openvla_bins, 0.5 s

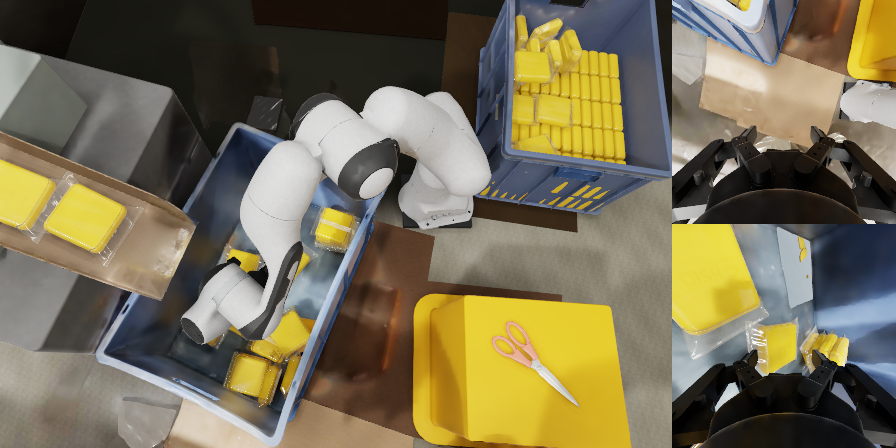R -149 114 1119, 46 -33 82, 42 -74 -53, 85. L -74 552 698, 0 33 94, 100 1 -1, 85. Camera 1152, 0 -33 -94

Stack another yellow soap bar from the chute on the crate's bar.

122 123 49 127 112 85 134 128 128 128 128 128 128 255
